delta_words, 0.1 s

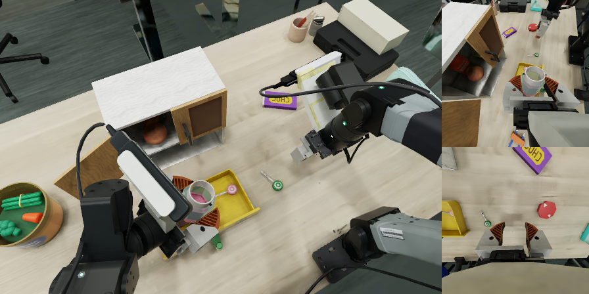R 227 588 295, -6 98 19, 87 -4 49, 65. L -45 531 153, 56 61 56, 66 7 -74, 63. Camera 659, 0 89 46, 100 0 0

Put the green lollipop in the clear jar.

R left 41 up 9 near 55 tipaway 9 ccw 8 tipleft 8 close 12 L right 0 close 15
